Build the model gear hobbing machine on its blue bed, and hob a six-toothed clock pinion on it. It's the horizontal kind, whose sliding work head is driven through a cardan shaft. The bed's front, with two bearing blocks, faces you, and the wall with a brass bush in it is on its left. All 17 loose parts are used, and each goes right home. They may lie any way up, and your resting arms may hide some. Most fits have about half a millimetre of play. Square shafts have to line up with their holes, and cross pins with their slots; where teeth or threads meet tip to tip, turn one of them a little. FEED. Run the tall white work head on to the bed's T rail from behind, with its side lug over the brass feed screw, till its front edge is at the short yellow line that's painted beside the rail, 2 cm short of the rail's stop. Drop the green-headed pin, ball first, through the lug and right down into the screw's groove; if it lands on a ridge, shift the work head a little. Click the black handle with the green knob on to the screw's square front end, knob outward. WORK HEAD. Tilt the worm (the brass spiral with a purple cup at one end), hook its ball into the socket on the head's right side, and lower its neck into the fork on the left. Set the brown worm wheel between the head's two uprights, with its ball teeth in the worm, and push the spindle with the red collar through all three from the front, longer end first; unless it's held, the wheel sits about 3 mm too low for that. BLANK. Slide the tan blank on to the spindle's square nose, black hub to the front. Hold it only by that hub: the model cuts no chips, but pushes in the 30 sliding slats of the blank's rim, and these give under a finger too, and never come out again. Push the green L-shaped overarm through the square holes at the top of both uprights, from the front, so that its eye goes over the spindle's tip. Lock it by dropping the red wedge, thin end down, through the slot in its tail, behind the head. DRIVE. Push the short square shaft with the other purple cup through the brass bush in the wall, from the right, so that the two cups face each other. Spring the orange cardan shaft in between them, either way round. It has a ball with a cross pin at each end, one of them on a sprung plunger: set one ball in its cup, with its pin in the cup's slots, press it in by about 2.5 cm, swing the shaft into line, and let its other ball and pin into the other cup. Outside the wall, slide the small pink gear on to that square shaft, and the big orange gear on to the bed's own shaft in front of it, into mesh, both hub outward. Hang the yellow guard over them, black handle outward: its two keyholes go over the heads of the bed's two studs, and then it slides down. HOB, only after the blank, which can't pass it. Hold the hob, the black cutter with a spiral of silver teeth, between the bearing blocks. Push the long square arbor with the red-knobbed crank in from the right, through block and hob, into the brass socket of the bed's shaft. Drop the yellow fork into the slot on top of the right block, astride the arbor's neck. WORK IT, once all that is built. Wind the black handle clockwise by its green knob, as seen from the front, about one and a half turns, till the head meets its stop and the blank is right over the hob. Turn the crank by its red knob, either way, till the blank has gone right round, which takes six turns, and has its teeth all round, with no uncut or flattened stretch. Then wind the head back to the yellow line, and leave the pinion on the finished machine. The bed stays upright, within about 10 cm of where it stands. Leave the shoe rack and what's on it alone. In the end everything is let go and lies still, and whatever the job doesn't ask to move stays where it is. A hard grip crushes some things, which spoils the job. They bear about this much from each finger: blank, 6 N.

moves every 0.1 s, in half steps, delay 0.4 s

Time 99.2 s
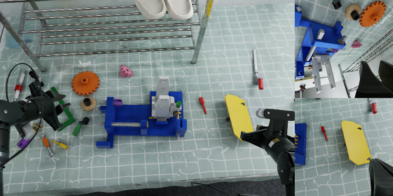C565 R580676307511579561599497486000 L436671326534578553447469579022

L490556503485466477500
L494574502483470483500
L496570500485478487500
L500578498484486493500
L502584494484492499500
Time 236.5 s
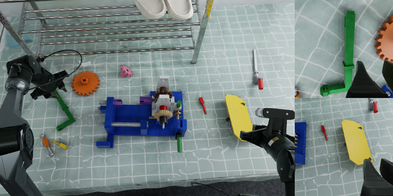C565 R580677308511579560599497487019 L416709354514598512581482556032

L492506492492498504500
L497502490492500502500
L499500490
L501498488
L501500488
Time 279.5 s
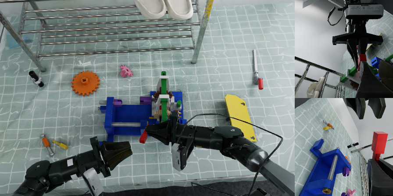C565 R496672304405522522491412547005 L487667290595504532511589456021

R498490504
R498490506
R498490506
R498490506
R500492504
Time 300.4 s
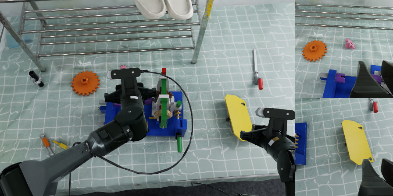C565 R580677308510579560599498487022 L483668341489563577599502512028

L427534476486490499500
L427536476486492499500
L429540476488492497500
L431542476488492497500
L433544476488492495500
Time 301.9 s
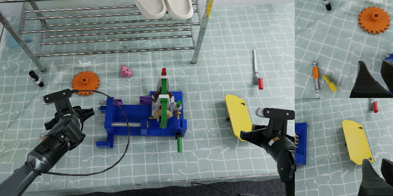C565 R580677308510579560599498487022 L434690325474580554593506535028

L450552457497486490500
L454550458497486490500
L472536470498490492500
L479530473500492492500
L483526475500492492500
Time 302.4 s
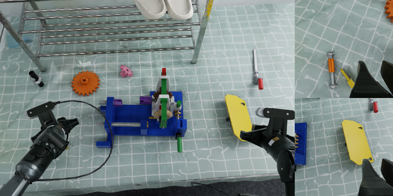C565 R580677308510579560599498487022 L421700318472583548589504545028

L483526475500492492500
L487522477500494494500
L491518481500494494500
L495516486500496494500
L495514488500496496500
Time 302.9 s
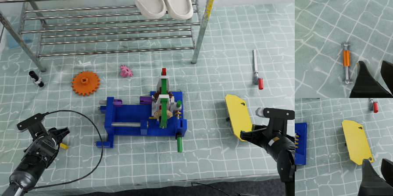C565 R580677308510579560599498487022 L413707311472585545586501552028

L495514488500496496500
L495514488500496496500
L495512488500496496500
L498508492
L502506494
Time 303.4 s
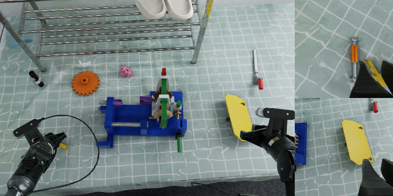C565 R580677308510579560599498487022 L411710308472586543584500555028

L504504498
L504504498
L504504498
L504504498
L502504498
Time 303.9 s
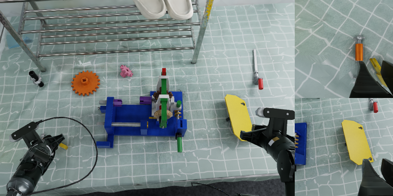C565 R580677308510579560599498487022 L409711306472586543583499556028

hold
hold
hold
hold
L490510491486498495495
L479520485472496493495
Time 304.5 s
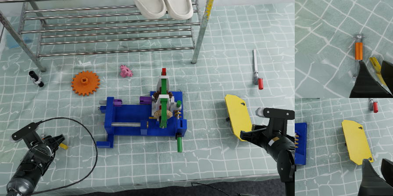C565 R580677308510579560599498487022 L410712306473586543583498556028

L479524487467498484500
L482524491467500478500
L490522501475504473500
L495518512484508469500
L497514528494510468500
L494512536500512470500
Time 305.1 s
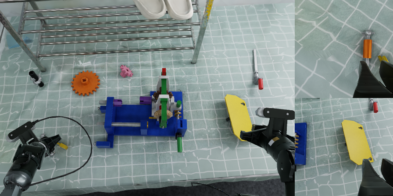C565 R580677308510579560599498487022 L407715304477592532581500558024

L496508530501510478500
L501516522501506488500
L503522514500502494500
L501524512
L499524512
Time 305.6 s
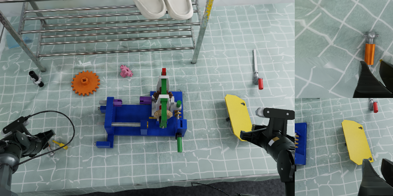C565 R580677308510579560599498487022 L405718308497597526583488555024

L502524508
L504524504
L504524504
L504518502
L504512502
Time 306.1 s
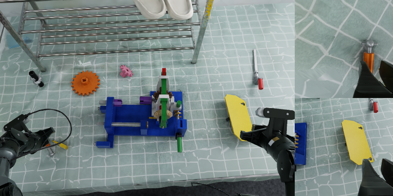C565 R580677308510579560599498487022 L404721311500596527583484554024

L502506500500502498500
L502504500
L504506500
L502506498
L502506498
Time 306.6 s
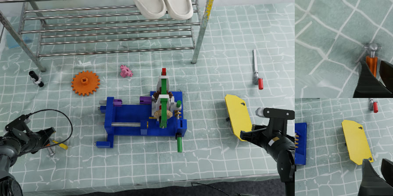C565 R580677308510579560599498487022 L404723311500596527583484554024

L502506498
L502506498
L502504498
hold
hold
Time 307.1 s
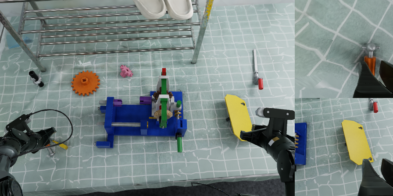C565 R580677308510579560599498487022 L404723312501596528583484553024

hold
L500500500500500500476
L500500500500500500476
L500500500500500500485
L500500500500500500485
L500500500500500500485
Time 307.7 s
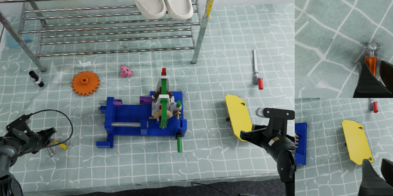C565 R580677308510579560599498487022 L404724311501596527583484553020

hold
L510462507500508500490
L519424513500514500490
L539414528502530498490
L552420539504542498490
L562436543506548498490
L566442542508550500490
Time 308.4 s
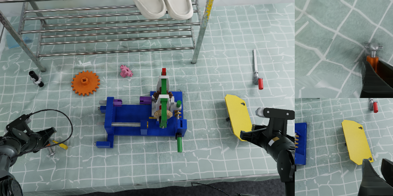C565 R580677308510579560599498487022 L405722312502596527584483552015

L570444538510550499490
L572446536510550499490
L574446532510550497490
L575446530510550497490
L575448526510550497490
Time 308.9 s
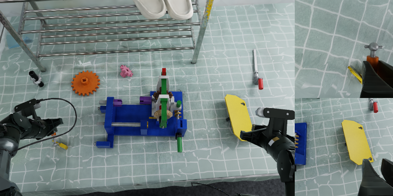C565 R580677308510579560599498487022 L416710319511596527595481527015

L573452524510550497490
L573458522508550496490
L573460520508550496490
L573462520510550497490
L573464520510550495490
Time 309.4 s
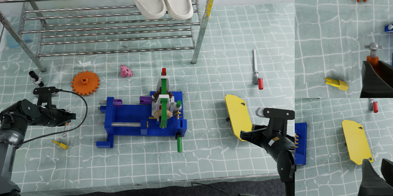C565 R580677308510579560599498487022 L430701326523593528597479492015

L571466520512550495490
L571468518512550495490
L571470518512550495490
L571472518512548493490
L571476520512548493490
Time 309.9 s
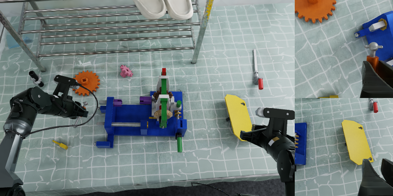C565 R580677308510579560599498487022 L444695330534591524588478459015

L571480520514548493490
L571482520517550491490
L569484520517550491490
L571486518517550489490
L571486516517548489490
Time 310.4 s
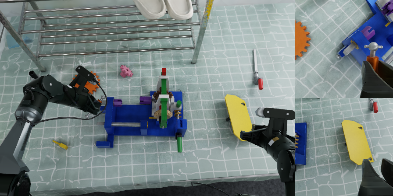C565 R580677308510579560599498487022 L458691335544588519569480431015

L573488514519548489490
L573490516521546489490
L573494514521546487490
L571496512521542487490
L552492507515532489490
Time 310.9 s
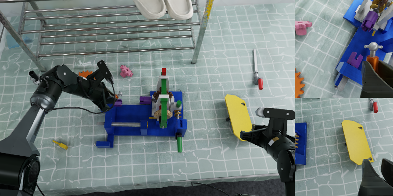C565 R580677308510579560599498487022 L472691340554583512542485411015

L538502502510520493490
L528508501506512494490
L524512501504508496490
L522514503504506496490
L518512503504504496490
